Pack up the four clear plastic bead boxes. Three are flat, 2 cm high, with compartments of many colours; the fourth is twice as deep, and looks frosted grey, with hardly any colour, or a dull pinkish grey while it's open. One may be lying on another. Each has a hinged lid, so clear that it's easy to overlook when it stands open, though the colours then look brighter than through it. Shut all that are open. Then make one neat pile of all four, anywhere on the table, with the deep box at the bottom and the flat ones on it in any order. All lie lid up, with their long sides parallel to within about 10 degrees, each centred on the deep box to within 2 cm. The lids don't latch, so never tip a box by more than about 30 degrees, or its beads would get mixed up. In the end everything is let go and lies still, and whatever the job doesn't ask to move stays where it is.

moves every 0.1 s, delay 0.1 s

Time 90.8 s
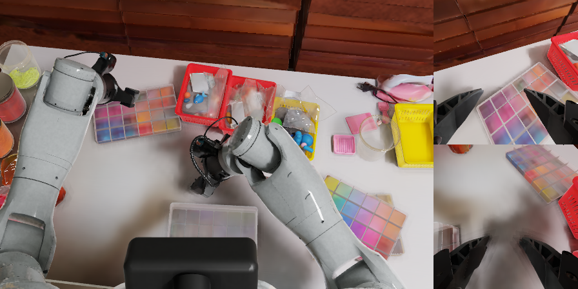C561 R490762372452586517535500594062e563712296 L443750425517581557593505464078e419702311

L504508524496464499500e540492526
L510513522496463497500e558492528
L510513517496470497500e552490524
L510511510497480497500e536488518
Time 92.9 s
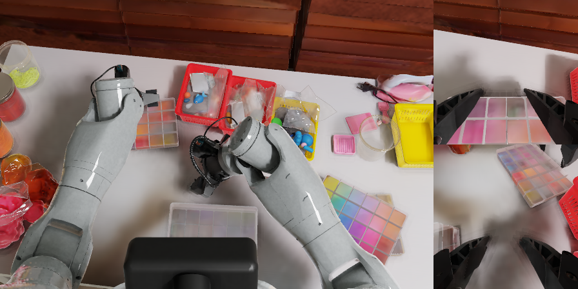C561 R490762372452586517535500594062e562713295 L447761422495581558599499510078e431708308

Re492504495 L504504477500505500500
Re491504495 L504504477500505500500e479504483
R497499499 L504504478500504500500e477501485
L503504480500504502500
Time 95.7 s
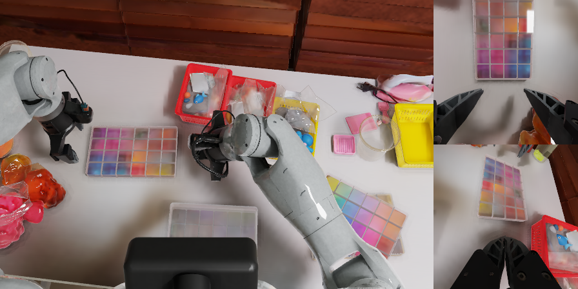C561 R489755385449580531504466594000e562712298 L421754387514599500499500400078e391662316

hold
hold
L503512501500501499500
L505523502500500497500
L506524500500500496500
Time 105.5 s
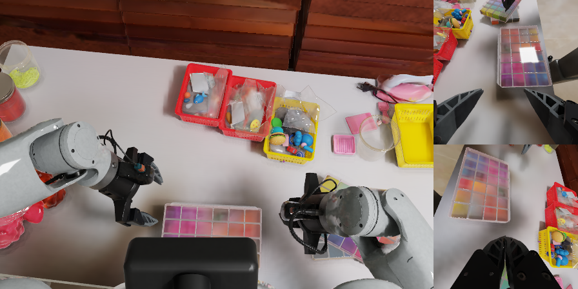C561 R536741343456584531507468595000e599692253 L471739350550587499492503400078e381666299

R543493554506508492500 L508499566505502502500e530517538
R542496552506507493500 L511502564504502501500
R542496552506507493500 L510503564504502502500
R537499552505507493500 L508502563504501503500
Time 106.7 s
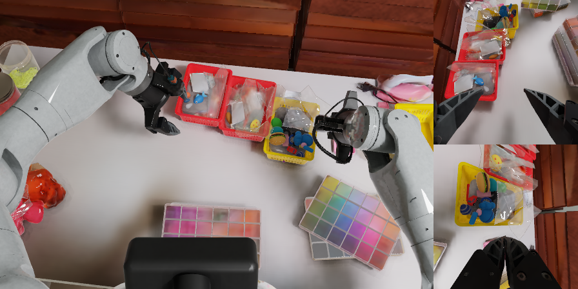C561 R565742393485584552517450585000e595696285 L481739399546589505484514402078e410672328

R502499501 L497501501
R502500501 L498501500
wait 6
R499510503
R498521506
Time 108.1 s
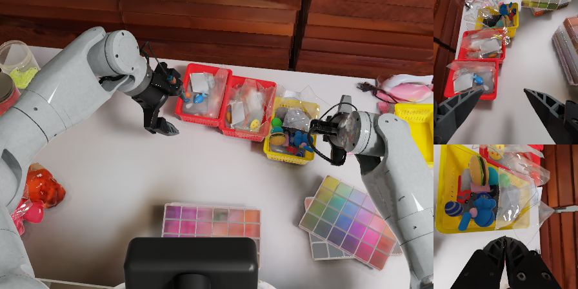C561 R564751396486584553517449585000e592699286 L480740399546589505484513402078e410672328

R486501501
R485500500
R485500499
R485500499
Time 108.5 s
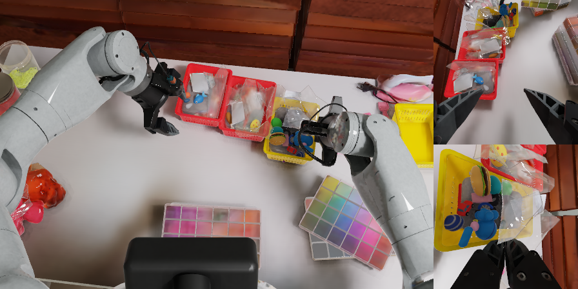C561 R559752397486584553517449585000e590701287 L480740399546589505484513402078e410672328

R485501500
R484501500
R489500499
R494500499
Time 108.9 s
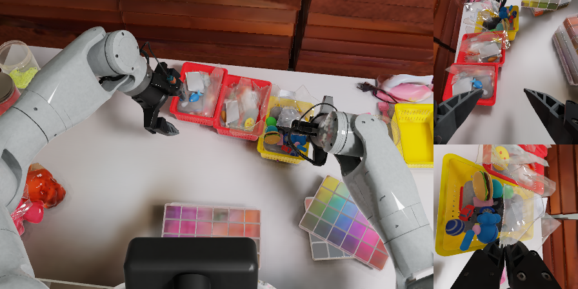C561 R554752397486584553517449585000e588702288 L480740399546589505484513402078e410672328

R497500499
R498500499
R498500499
R498500499
R498500499
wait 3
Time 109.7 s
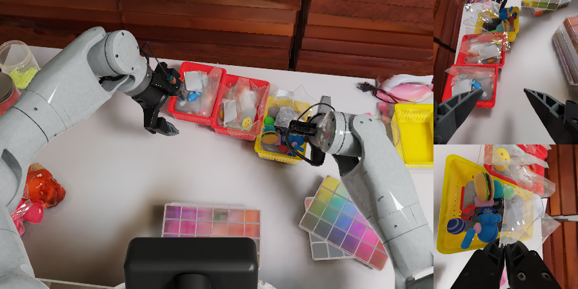C561 R554752397486584553517450585000e588702289 L480740399546589505484513402078e410672328

hold
R497501499
R494501499
R493500499 L501508501501501500500
R493500500 L501517501501503500500
R505496498 L502521499
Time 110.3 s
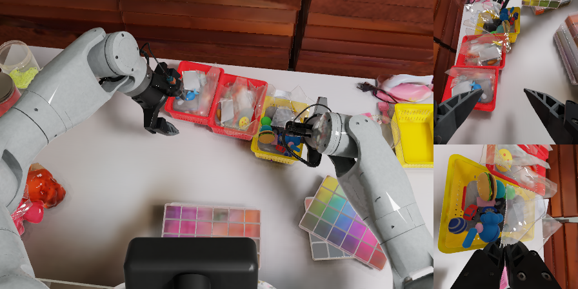C561 R551753396485584552517450585000e588702288 L480741399546589505483515403078e411672328

R515494495 L501521499499502501500
R521484493 L501518499
R520476491 L501516499
R521470487500502500500 L501515499
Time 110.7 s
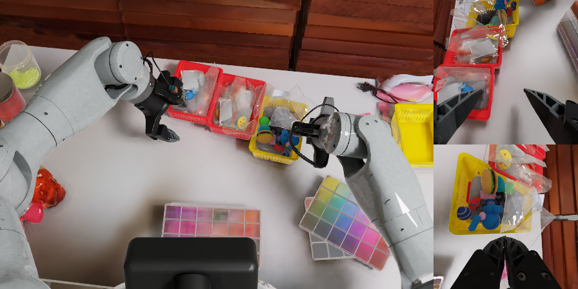C561 R555748394484584552517450585000e591700286 L480749399545589504481514403078e413675328

R523470482499502500500 L501516499
R528481473497503503500 L501511497
R532492465496504505500 L501505495
R538501455495506506500 L500502493
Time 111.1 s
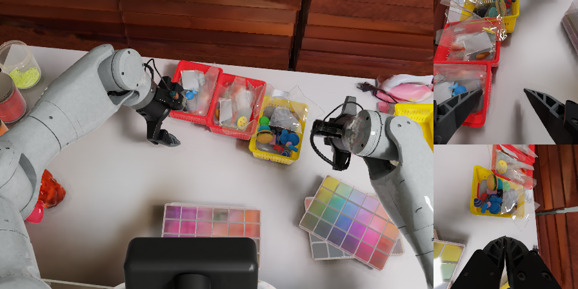C561 R563739385482585550521453586000e598695279 L481753399545589504481514403078e414677328

R540503450494506507500 L499501491
R543504448493506507500 L499501489
R543504448493507507500 L499501489
R540506447494507507500 L500501488
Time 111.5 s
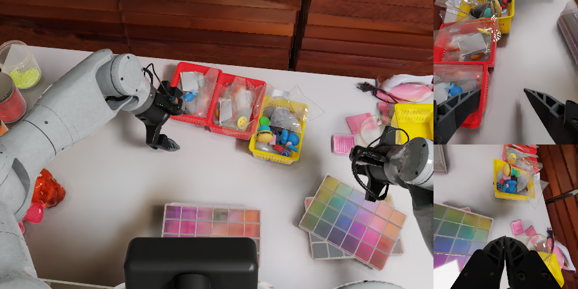C561 R577739366476586545533464587000e602691260 L480753396545589504481514403078e411677326

R537509446494507508500 L500500488
R533513448493507507500 L500495494
R529515451494507507500 L499490500
R523518454494507507500e490490466 L497480501
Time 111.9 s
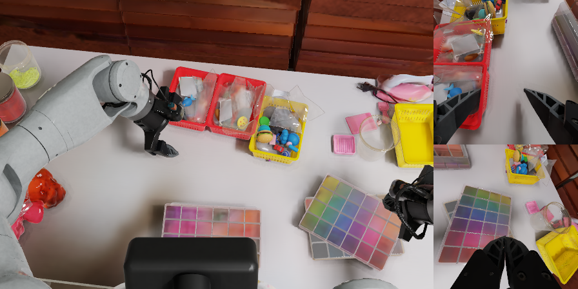C561 R589742346469586540543475587000e598690243 L480753392545589504480514403078e408677325

R521520455494507507500e492486469 L494474499
R517517463495504504500 L494474499e490496495
R514514472497504503500 L495478498e492498495
R507506486 L499488499
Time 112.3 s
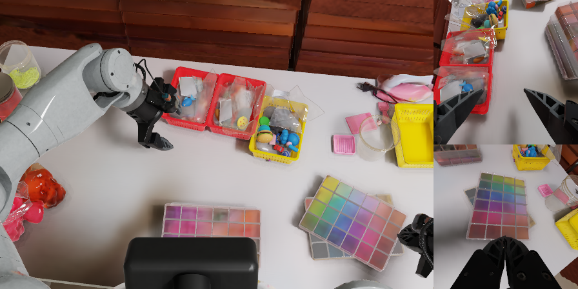C561 R595749330464586537551485585000e594687233 L477744392545589504480514403078e406675324

R504503494e502493496 L500496499
R502500500e505493500
R503500499
R502500500
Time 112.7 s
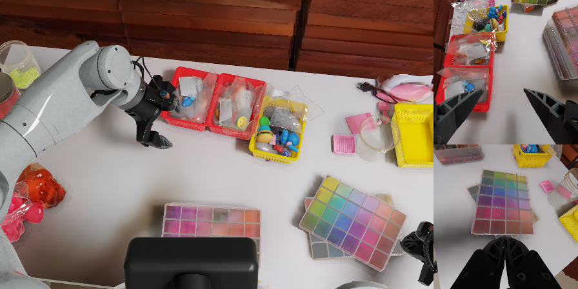C561 R596750328464585537552486584000e593686230 L477742392545589504480514403078e405674323

R502500500
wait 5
L509498492499501500500
L518495484499503500500
L534492472498506500500
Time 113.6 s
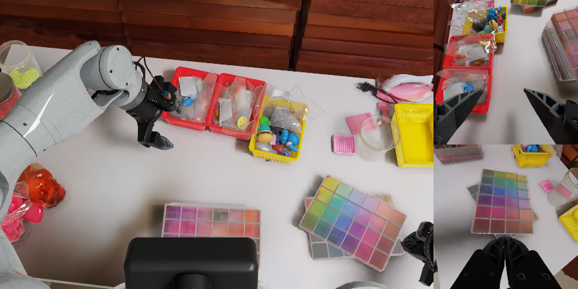C561 R597750328464586537552486584000e594685230 L479741390545589503480513403078e405674324

L544492464497507500500
L554493462497509500495
L556495464497509500495
L559498467497509500494
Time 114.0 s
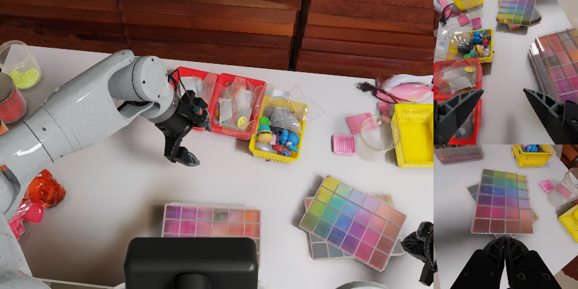C561 R597750328464586537552486584000e594685230 L496738377545589495471509405076e410675326

L560501471497508500500
L561503473497508500495
L560504475497508500500
L557509478498508501500
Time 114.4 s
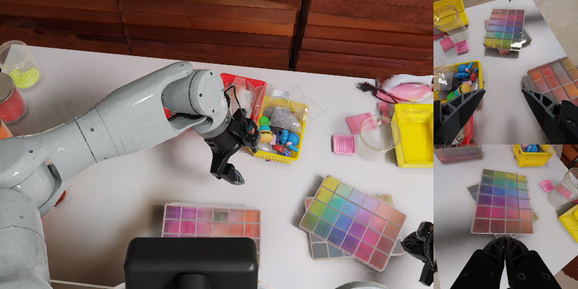C561 R597750328464586537552486584000e594685230 L521738365544589486460505408069e425678331

L554514481498507501500e552509504
L548520485497506501500e551510500
L544525487497506500500
L532523492498505501495
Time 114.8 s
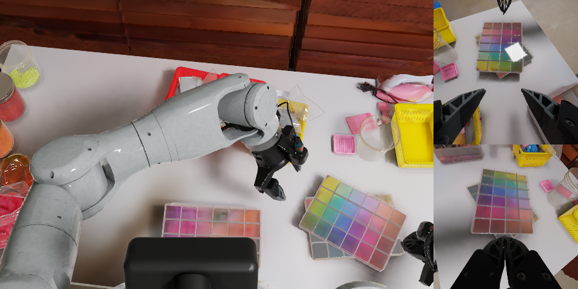C561 R597750328464586537552486584000e594685230 L542743358542588479451502413069e444680333

L523520494498503501495
L511511498
L503505498
hold
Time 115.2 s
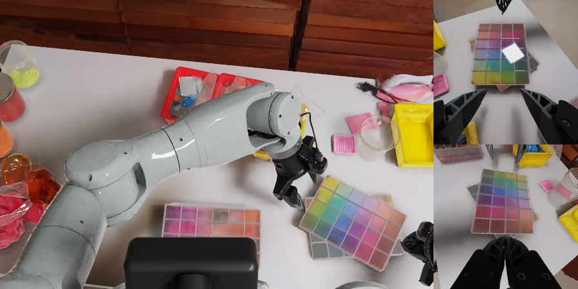C561 R597750328464586537552486584000e594685230 L550749355540588475448500415064e456681332

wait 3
R501507499 L502509502
R503514498500499500500 L503516504
R501517498 L502518502
R499516500e504498504 L501516500
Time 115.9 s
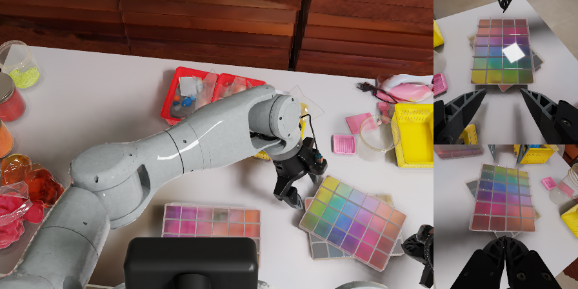C561 R598753327464586537552485584000e594685231 L550753356540588476448500415064e458682331

R497512501e504498503 L503512498
R495509500 L504509497
R492505502 L507504495
R491502505 L508501495
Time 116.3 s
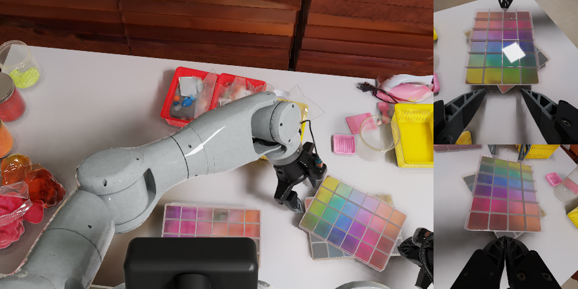C561 R597757327464586537552486584000e594685231 L551757356540588476448500414064e460683330

R490498506500499501500 L509498493500501499500
R489497505501498502500 L507497493499502498500
R492497503 L505497494
R494499502 L504498496
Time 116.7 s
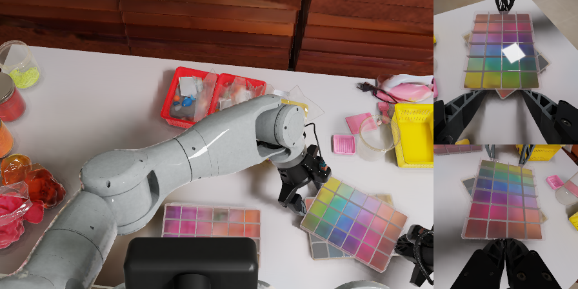C561 R595757329463586536551486585000e595686232 L553757355540588475448500415064e461684329

R495499502 L504498495
R495499502 L504497495
R495499502 L504497495
R495499502 L504498495
R496499501 L504498495
R496499501 L504498495
R495499502 L504498495
R495499502 L504498495
R496499501 L504498495
R496499501 L504498495
R495499502 L504498495
R494498502 L506497494
R492497503 L507496493
R492493502 L506491492
R492488501 L506487491
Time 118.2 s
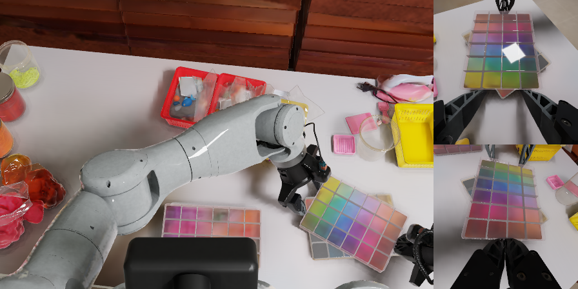C561 R595757329464586536551486585000e595686232 L553757355540588475448500415064e461684329

R491481500 L506479490
R491476499 L506474489499502498500
R491475498 L506472489499502497500
R491476498 L506472489499502497500
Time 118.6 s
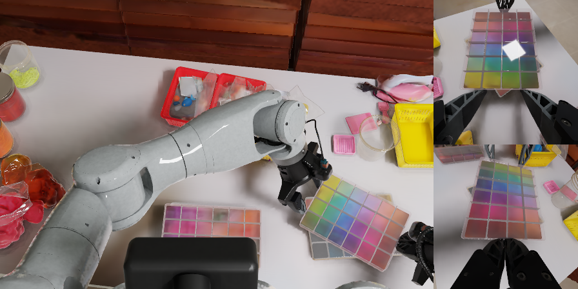C561 R594751328464586536551486585000e594684231 L552751353540589476448500414064e458682331

R492484500 L506481490499502498500
R493493501e503494499 L508489492499502498500
R493497501e503495500 L508494492499502498500
R493497501 L508494492499502498500
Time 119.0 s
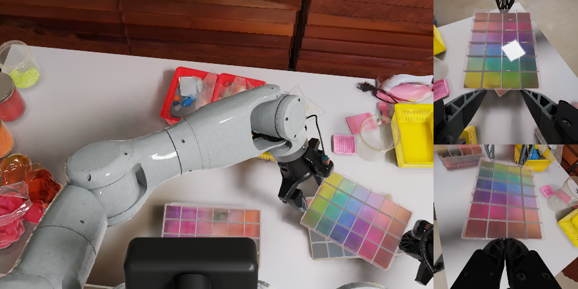C561 R593746327464586537552486584000e594683229 L552747353540588476448500415064e456681332

R493497502 L508494492
R493497502 L508494492
R493497502 L508494492
R493497502 L507494492
R493497502 L507495492
R493497502 L508495492
R493497502 L508495492
R493497502 L508495492
R493497502 L508495492
R484492502501496502500 L498489489499500498500
R476486503501494502500 L489484486499498498500
R464483503501492502500 L476481484499496497500
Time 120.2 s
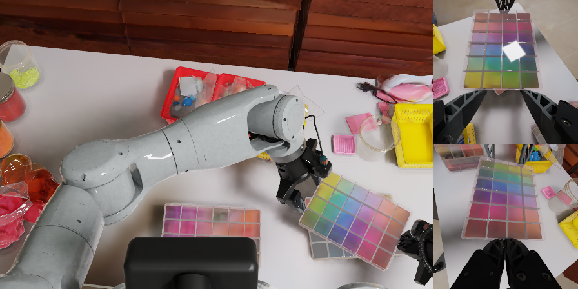C561 R591745327463586536550486586000e595682229 L549745352540589477450500414064e452681332

R456482503501490501500 L467480481499495497500
R448487502501488502500e509490504 L459485479499494497500
R444493501501488502500e511490507 L456490478499493497500
R442497499500488502500 L455494476498493497500
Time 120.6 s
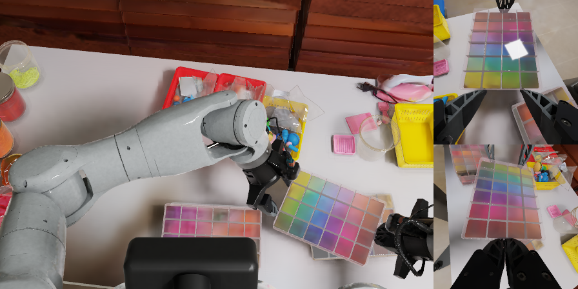C561 R577740329459585532540485590000e597680230 L532741348543588482460500408064e431684330

R442498498500488502500 L455495477499493497500
R441498499500487502500 L455495479499493497500
R440498499501487502500 L455495479499493497500
R440498499501487502500 L456496480500493497500
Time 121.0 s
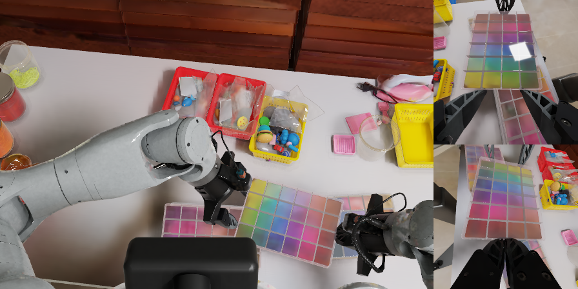C561 R558741329455586526527485595000e602678236 L511741343546588487473500404064e409686319

R440497498500488503500 L456496479500493497500
R440497498500487503500 L457496479499493497500
R440496498500487502500 L458496480499493497500e463490453
R445496497500489502500 L464496482500494497500e470488457
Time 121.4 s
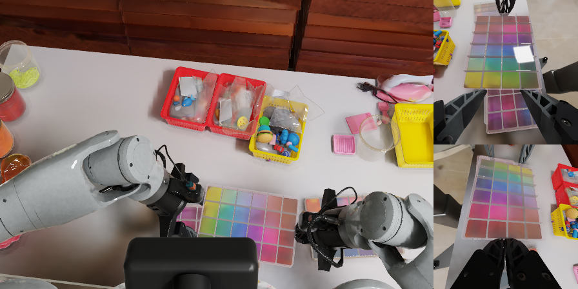C561 R538742331452586520514485598000e607679250 L489741337548588493486500401064e390683303

R451495497501490503500e496519533 L469495484500495497500
R462499497501492503500 L482499488500497497500
R471502498501494503500 L491504492
R482507497500496503500 L501508494
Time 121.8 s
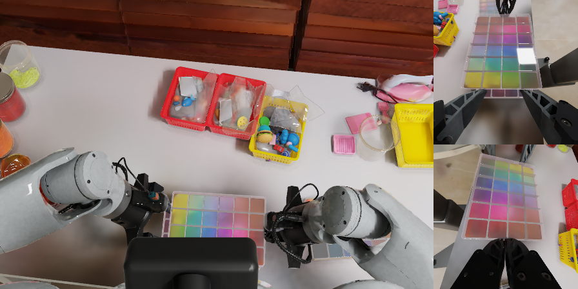C561 R525743331451586516504484599000e607683261 L476743334549587498495500400064e381677289

R487509496499498503500 L507509494499501497500
R489504496499499503500 L509505495499501497500
R490499496500498503500 L509499496500502497500
R490497495500498503500 L510496496500503497500
